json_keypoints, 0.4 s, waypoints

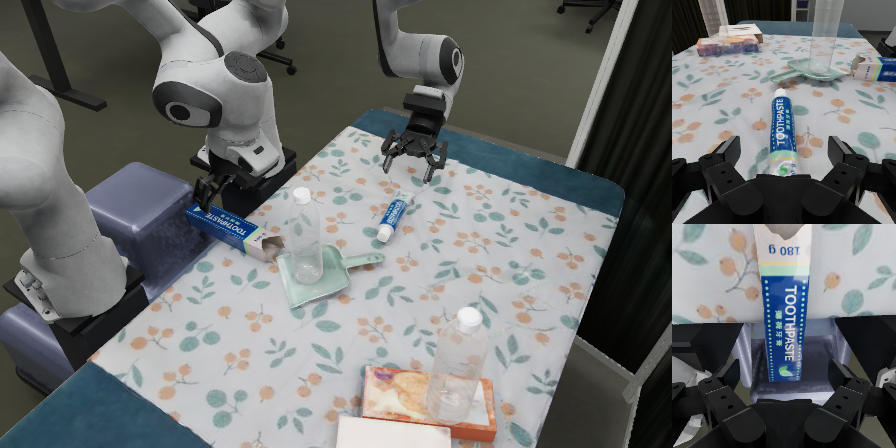R 112 20 105, -33 0 -94, -2 -100 0, 85. L 367 334 69, 15 -88 -45, -99 -17 0, 85. Camera 783 -574 806, -41 62 -67, 83 55 0
{"right": {"points": [152.0, 20.2, 218.5, 113.1, 72.8, 105.0, 111.2, -32.1, 105.6]}, "left": {"points": [348.8, 439.8, 123.3, 314.8, 325.6, 68.7, 418.3, 343.2, 68.6]}}

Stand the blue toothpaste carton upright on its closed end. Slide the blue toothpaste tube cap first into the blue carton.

{"right": {"points": [150.4, 24.0, 213.1, 109.9, 77.0, 100.4, 109.1, -27.9, 100.2]}, "left": {"points": [348.5, 439.9, 122.9, 314.9, 325.6, 68.5, 418.3, 343.2, 68.9]}}
